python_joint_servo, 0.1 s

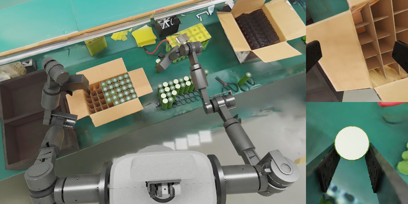R joints 161 -101 -98 -38 19 85 -32, 696 -53 129, 31 34 -89, 74 -67 0, 32. L joints -133 -77 114 -112 -45 140 -47, 482 411 219, 1 -4 -100, 0 -100 4, 94. Camera 38 23 1234, 34 -2 -94, -6 -100 0
right.servo_j([2.803, -1.761, -1.711, -0.658, 0.332, 1.487, -0.554])
right.gripper.move(0.032)
left.servo_j([-2.329, -1.348, 1.982, -1.954, -0.787, 2.447, -0.828])
left.gripper.move(0.094)

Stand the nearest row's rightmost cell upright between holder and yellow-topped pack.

right.servo_j([2.800, -1.761, -1.711, -0.657, 0.332, 1.483, -0.556])
right.gripper.move(0.000)
